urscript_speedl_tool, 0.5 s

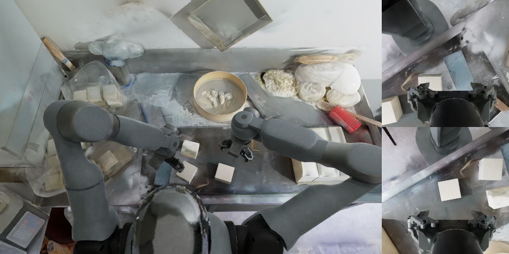R 184 1040 382, 0 100 -1, -88 0 48, 102. L -97 1098 355, -1 100 -1, -86 0 51, 100. Camera 1236, 0 89 45, 100 0 0

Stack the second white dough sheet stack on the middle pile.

speedl(in_tool([-0.048, -0.064, 0.009, 0.00, 0.00, 0.00]), a=5) # right
rq_move(0) # right
speedl(in_tool([-0.074, -0.105, 0.051, 0.00, -0.01, -0.03]), a=5) # left
rq_move(0) # left
